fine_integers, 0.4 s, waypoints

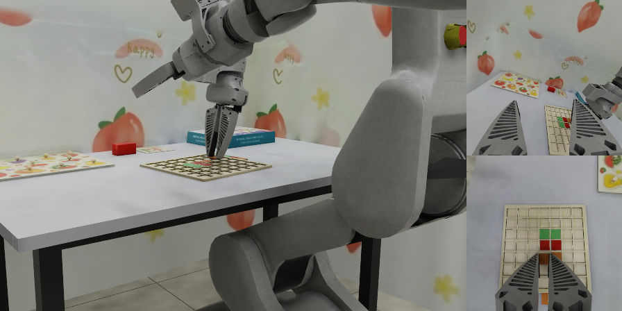R 501 33 33, -4 22 -97, 99 16 0, 20. L 369 240 207, 94 -4 -34, 8 -94 34, 119. Camera -440 707 230, 78 -60 -18, -61 -79 1
50075,3289,3278,-19215,-22549,-2177,2000,36873,23998,20690,23622,3914,16422,11857

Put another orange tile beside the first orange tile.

50138,3405,2829,-19266,-22516,-2197,1366,36873,23998,20690,23622,3914,16422,11856
